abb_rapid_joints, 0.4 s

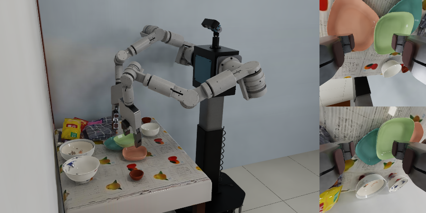R joints 19 106 89 42 -145 -56 -20, 633 -52 99, 13 43 -89, -31 87 38, 101. L joints -155 -97 121 -50 -51 105 -56, 600 136 100, -14 -37 -92, 30 -90 32, 102. Camera 993 1673 881, -32 -88 -34, -94 35 0
T_ROB_R: MoveAbsJ [18.8,106.2,89.4,42.2,-145.4,-55.7,-19.8], vmax, fine, tool0;
T_ROB_R: g_MoveTo 101.0;
T_ROB_L: MoveAbsJ [-155.1,-96.7,121.3,-50.3,-51.2,104.6,-55.7], vmax, fine, tool0;
T_ROB_L: g_MoveTo 102.0;

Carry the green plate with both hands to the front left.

T_ROB_R: MoveAbsJ [15.9,107.1,89.2,37.2,-146.3,-57.0,-17.4], vmax, fine, tool0;
T_ROB_R: g_MoveTo 56.3;
T_ROB_L: MoveAbsJ [-152.6,-96.8,121.6,-53.8,-50.6,104.6,-57.5], vmax, fine, tool0;
T_ROB_L: g_MoveTo 56.9;
